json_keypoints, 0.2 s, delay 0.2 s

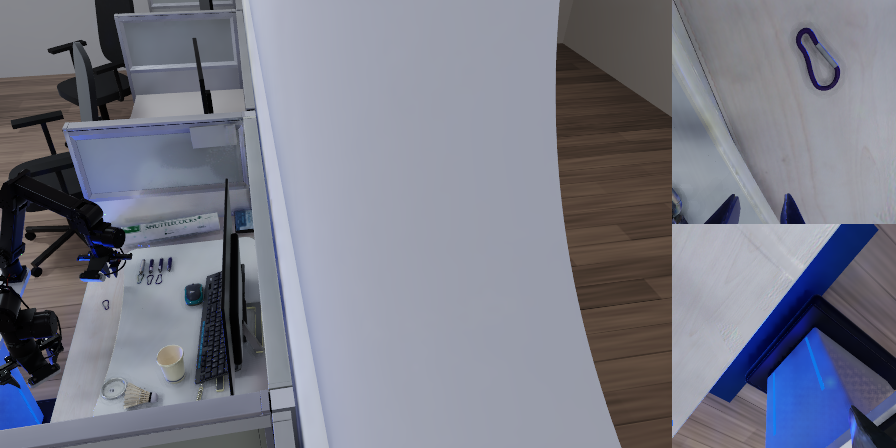R 257 -274 150, -2 0 -100, -78 -62 2, 86. L 368 151 98, 6 3 -100, -98 20 -6, 22. Camera 874 -1278 1305, 13 79 -60, 99 -16 0
{"right": {"points": [259.8, -274.6, 269.6, 299.0, -241.5, 148.8, 215.6, -307.4, 150.4]}, "left": {"points": [360.8, 147.2, 217.8, 347.9, 155.2, 96.9, 388.9, 146.7, 99.3]}}

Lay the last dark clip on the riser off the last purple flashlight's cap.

{"right": {"points": [260.1, -274.5, 269.5, 299.5, -241.2, 148.6, 215.2, -307.7, 150.5]}, "left": {"points": [331.9, 131.6, 194.4, 313.0, 138.2, 74.3, 353.8, 127.7, 74.7]}}
